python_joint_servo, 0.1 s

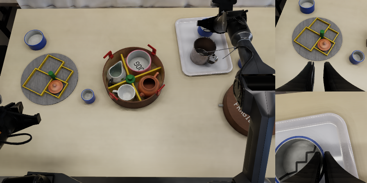R joints 1 142 -119 -4 39 8, 615 -289 56, 54 -3 -84, -6 -100 -1, 7. L joints 7 35 -36 -1 49 1, 198 320 245, 73 10 -68, 13 -99 -1, 15. Camera 8 -16 849, 37 3 -93, 3 -100 -1
right.servo_j([0.015, 2.476, -2.084, -0.064, 0.676, 0.141])
right.gripper.move(0.007)
left.servo_j([0.115, 0.614, -0.622, -0.021, 0.860, 0.024])
left.gripper.move(0.015)

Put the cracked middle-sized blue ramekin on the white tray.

right.servo_j([0.018, 2.492, -2.073, -0.073, 0.669, 0.153])
right.gripper.move(0.000)
left.gripper.move(0.014)
